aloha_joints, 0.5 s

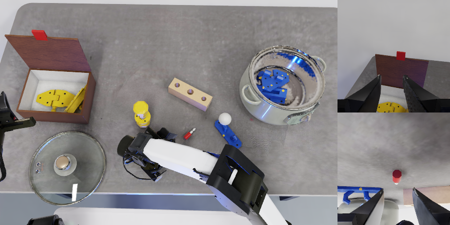R joints 62 127 92 -68 45 -69, 284 -37 47, 52 -49 -71, 70 72 1, 34. L joints 10 38 59 -32 -2 -1, 255 351 376, 95 20 -22, 21 -98 0, 26. Camera 2 1 882, 41 0 -91, 1 -100 1
[0.178, 0.658, 1.029, -0.560, -0.031, -0.016, 0.30, 1.090, 2.212, 1.605, -1.179, 0.781, -1.199, 0.38]

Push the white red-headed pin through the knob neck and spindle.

[0.178, 0.658, 1.029, -0.560, -0.031, -0.016, 0.30, 1.035, 2.226, 1.554, -1.080, 0.780, -1.278, 0.38]
